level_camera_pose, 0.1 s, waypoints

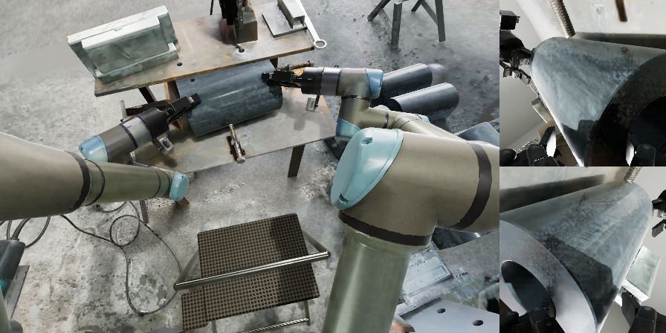R 23 589 602, -93 19 32, -34 -77 -53, 70. L -204 588 518, 65 25 72, -56 80 23, 71. Camera 730, -5 89 45, 100 5 0
R506647401407519532466423447070 L449647379565525572444580523071

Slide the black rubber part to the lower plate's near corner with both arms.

R506647400407519532466423447070 L449647379565525572444579523070
